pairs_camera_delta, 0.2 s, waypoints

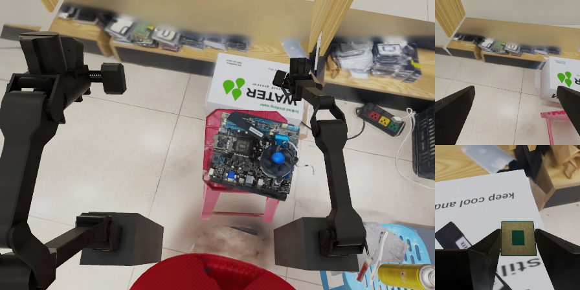R 331 -255 1204, 26 -28 93, 92 36 -15, 32. L -288 -173 664, 0 -49 87, 100 2 2, 86. Camera 840, 1 -35 -94

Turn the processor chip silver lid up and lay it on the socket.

R: position x=-2 y=-7 z=-45 rotation rx=-0.4 ry=-3.2 rz=+1.5 grip=-32 | L: rotation rx=+0.0 ry=+0.1 rz=+0.1 grip=+1
